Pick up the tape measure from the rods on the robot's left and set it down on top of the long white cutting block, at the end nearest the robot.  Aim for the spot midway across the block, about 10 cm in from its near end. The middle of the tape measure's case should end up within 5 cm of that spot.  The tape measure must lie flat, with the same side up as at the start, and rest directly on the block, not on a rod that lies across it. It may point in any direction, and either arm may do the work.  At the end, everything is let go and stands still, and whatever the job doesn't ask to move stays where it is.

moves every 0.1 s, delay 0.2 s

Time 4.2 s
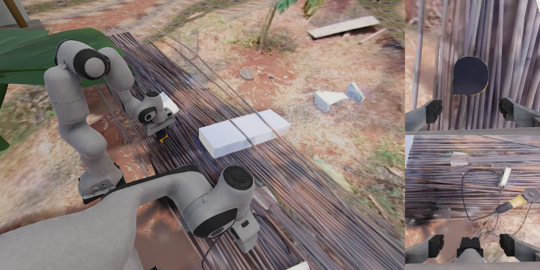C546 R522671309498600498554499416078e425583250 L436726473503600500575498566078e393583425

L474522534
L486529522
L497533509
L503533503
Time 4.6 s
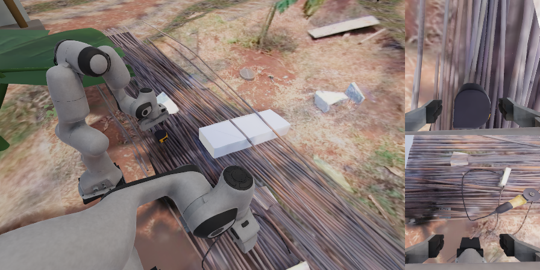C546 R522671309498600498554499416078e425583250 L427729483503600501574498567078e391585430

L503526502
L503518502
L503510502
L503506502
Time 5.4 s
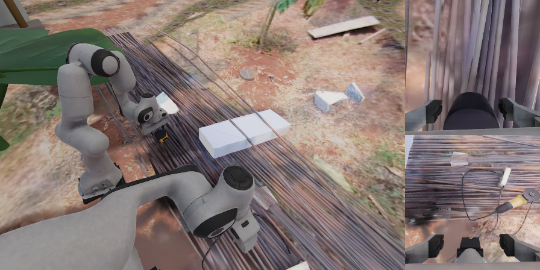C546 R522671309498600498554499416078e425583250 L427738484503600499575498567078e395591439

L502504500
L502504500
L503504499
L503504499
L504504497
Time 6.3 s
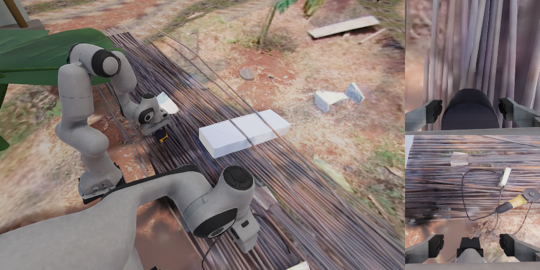C546 R522671309498600498554499416078e425583250 L429739482503600499576498565078e397591438

L507503487
L503503490
L500502493
L498502495
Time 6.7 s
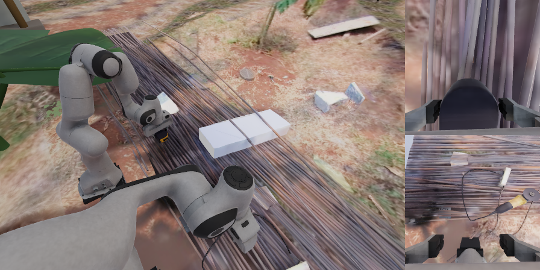C546 R522671309498600498554499416078e425583250 L433739479503600499576498565078e398591437

L497502496
L496502496
L496502496
L496502496
L496502497
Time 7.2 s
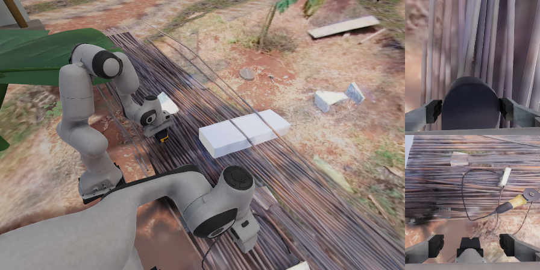C546 R522671309498600498554499416078e425583250 L433739479503600499576498565078e399591437

L497502497
L498501499
L498501500
hold
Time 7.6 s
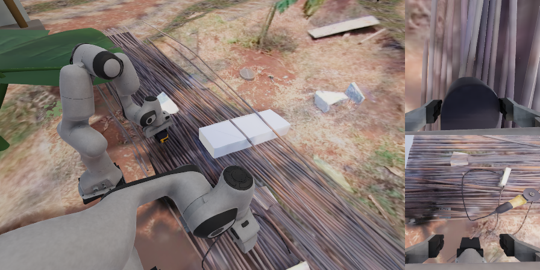C546 R522671309498600498554499416078e425583250 L433739478503600500575498566078e400591436

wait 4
L500500500500501500494
L500500500500501500494
L500500500500500500487
L500500500500500500494
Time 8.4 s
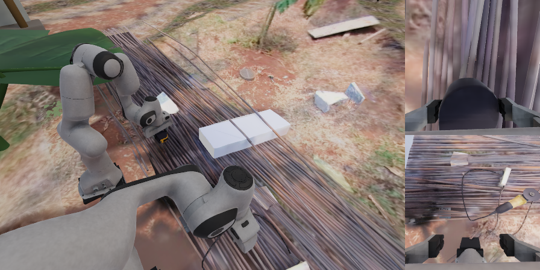C546 R522671309498600498554499416078e425583250 L432739478503600500575498566076e400591436

L500500500500500500494
L500494500500500500494
L499487500500500500504
L506469499
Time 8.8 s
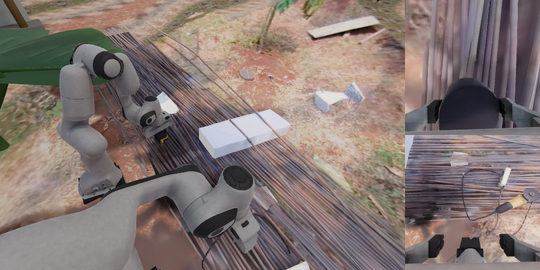C546 R522671309498600498554499416078e425583250 L432739478503600500575498566075e400591436

L513450498
L533431496500500501500
L552418494500500501500
L568414492500499501500
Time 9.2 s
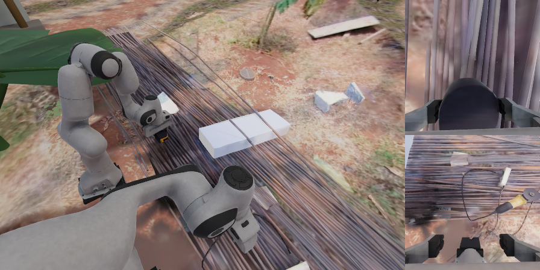C546 R522671309498600498554499416078e425583250 L433736478502600499576500565075e398589433

L575418491500499502500
L580431492499498503500
L583444493499498504500
L587460494499498504500
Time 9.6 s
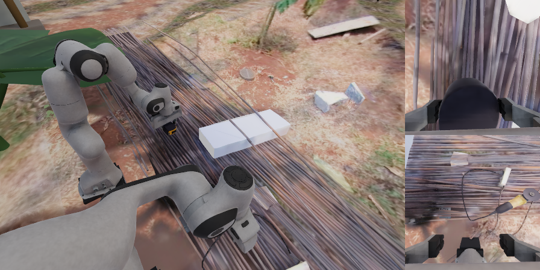C546 R522671309498600498554499416078e425583250 L452715475501600497577501564075e394582420

L591472495499499505500
L595485497499499505500
L598493498499498505500
L597498500499498505500
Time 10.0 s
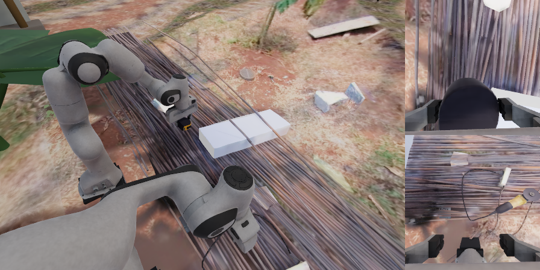C546 R522671309498600498554499416078e425583250 L477703470499600494577505564075e399583418

L596500501500498505500
L584500503501498504500
L573500505502498503500
L562500506502498503500
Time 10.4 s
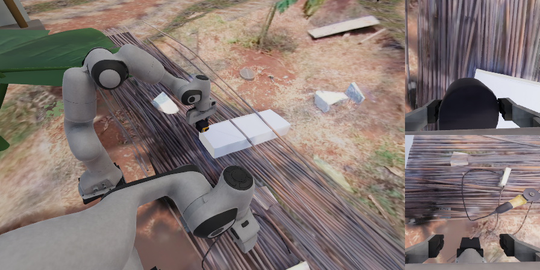C546 R522671309498600498554499416078e425583250 L503705466496599491577509564075e414592423

L556499506503498502500
L546497507503497502500
L538494507503497502500
L525490507503497502500
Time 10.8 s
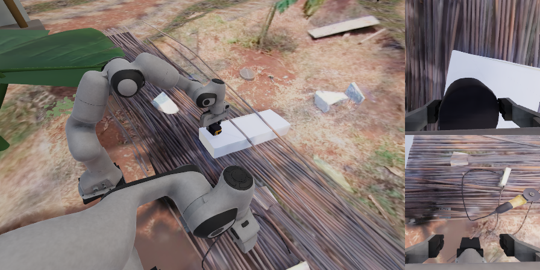C546 R522671309498600498554499416078e425583250 L521709465495599490577510563075e425603427

L516486509503497502500
L509483509504497501500
L506481509504498501500
L505480508504498501500
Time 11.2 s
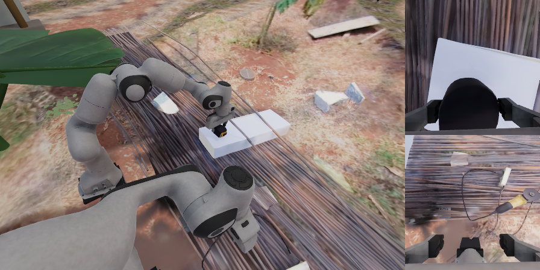C546 R522671309498600498554499416078e425583250 L527712465495599489577511563075e430609428

L505480508504498501500
L504483506503498501500
L502488503
L500493500
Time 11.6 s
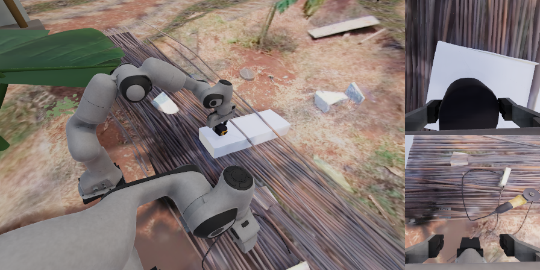C546 R522671309498600498554499416078e425583250 L528710466494599491576510564075e430609428

L498497498
L497499498
L497499499
L497499500
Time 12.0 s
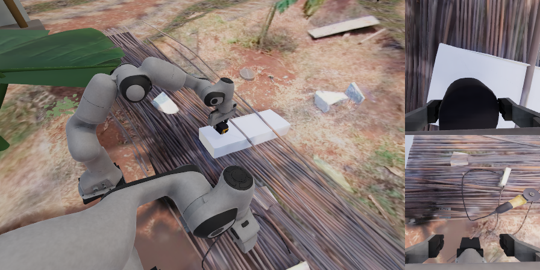C546 R522671309498600498554499416078e425583250 L529708467494600492575510565075e430609428

L497499500
L497500500
L497500499
L498501499
L498500499
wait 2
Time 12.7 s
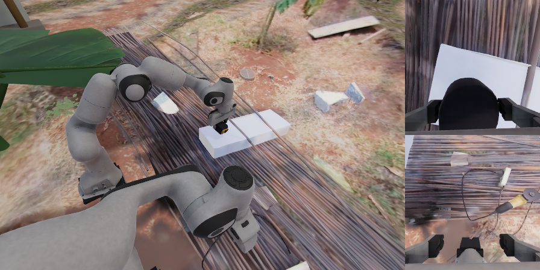C546 R522671309498600498554499416078e425583250 L528708467494599492575510565075e430609428

hold
hold
hold
hold
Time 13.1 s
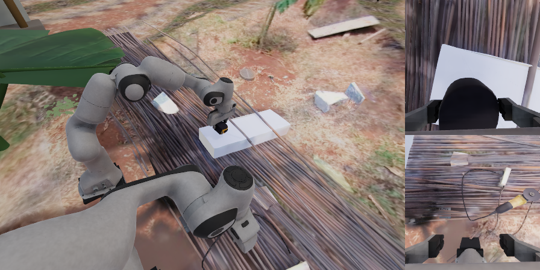C546 R522671309498600498554499416078e425583250 L528707467493599492575510565075e430608428

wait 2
L501507500
L501512499
L501520497
L501525497
L502526498
L503525499
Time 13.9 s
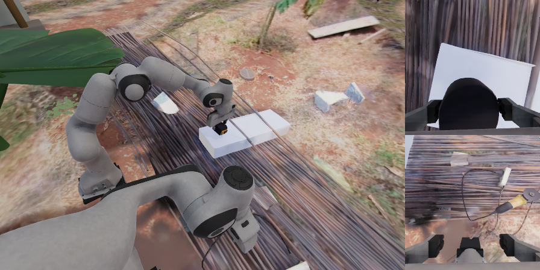C546 R522671309498600498554499416078e425583250 L527710466494600492575510565075e430608428

L505520499
L505516500
L506512501
L506509501
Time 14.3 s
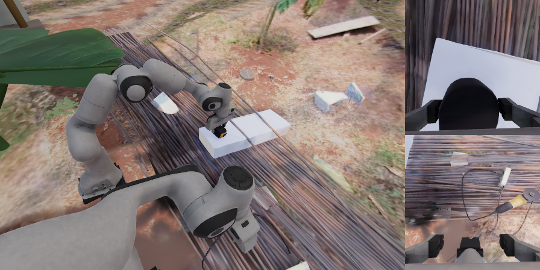C546 R522671309498600498554499416078e425583250 L527715465494599492575510565075e431610429

L505508501
L505508501
L505508501
L505508501
L505508501500500500514
L505508501
L505508501
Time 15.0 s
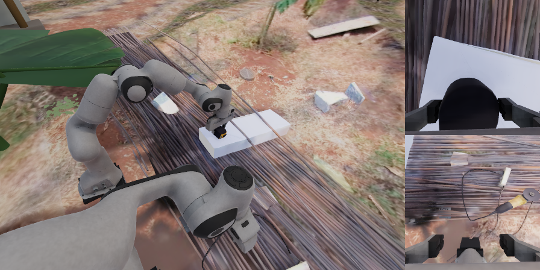C546 R522671309498600498554499416078e425583250 L527716465494599492575510565075e431610429

L505506501
L504502502
L502497502
L500496503
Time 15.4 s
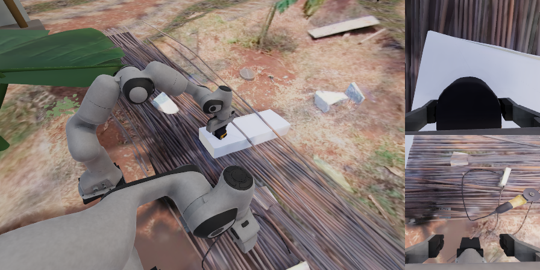C546 R522671309498600498554499416078e425583250 L528719465494599492575510565077e432612429

L499496503
L498496502
L498497501
L498497501
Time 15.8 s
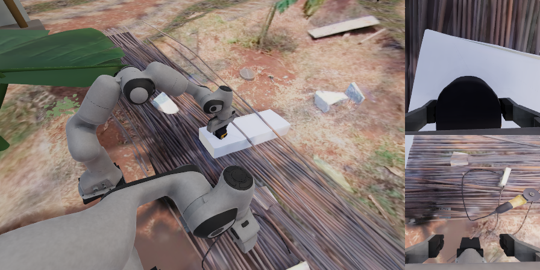C546 R522671309498600498554499416078e425583250 L529719465494599492576510565077e433613429

L498497500
L497497500
L497498499
L497498499
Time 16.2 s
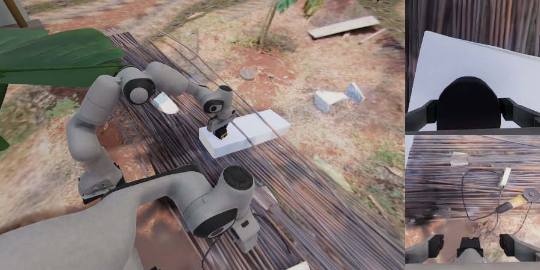C546 R522671309498600498554499416078e425583250 L529718466494600492575509565077e433613429

L498493499
L498489499
L499478500
L500468500
L504457495
L508451491
L511452485
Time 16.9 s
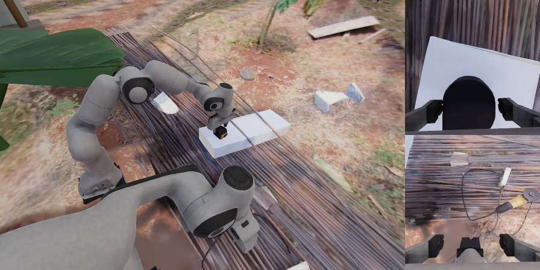C546 R522671309498600498554499416078e425583250 L529714467494600493575509565077e432611429

L512457482
L510469484
L506480487
L502491492497499500500
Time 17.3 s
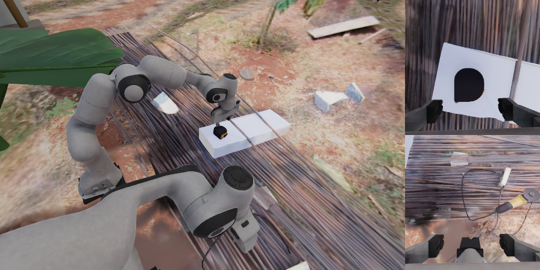C546 R522671309498600498554499416078e425583250 L533699464494600494576508564077e430608426

L499497495497498500500
L497500496497498501500
L497500496
L497500496
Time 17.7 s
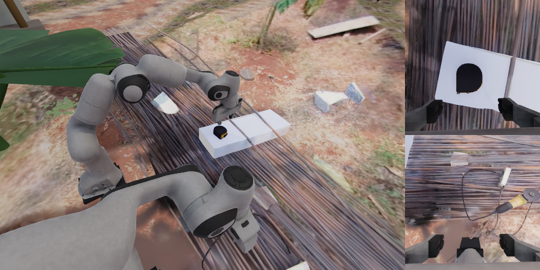C546 R522671309498600498554499416078e425583250 L535695463495600494576508565077e430607425

L498500496
L499499496
L499499498
hold
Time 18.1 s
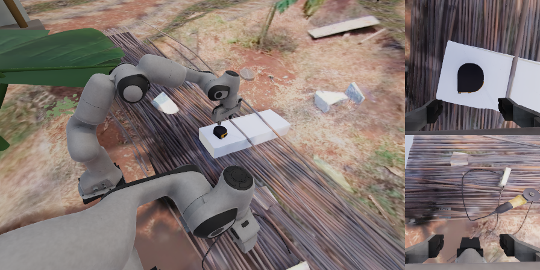C546 R522671309498600498554499416078e425583250 L534696462494600492575509565077e430607425

hold
hold
hold
hold
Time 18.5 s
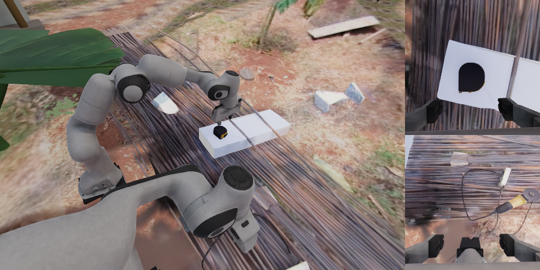C546 R522671309498600498554499416078e425583250 L534695462494599492575510565077e430607425

hold
hold
hold
hold
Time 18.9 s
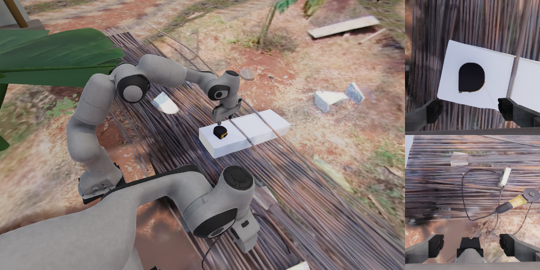C546 R522671309498600498554499416078e425583250 L534695462494599492575510565077e430607425

hold
hold
hold
hold
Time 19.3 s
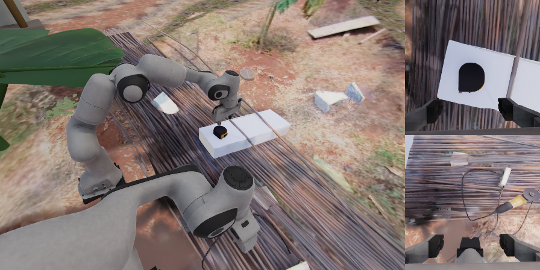C546 R522671309498600498554499416078e425583250 L534695462494599491575510566077e430607425

done
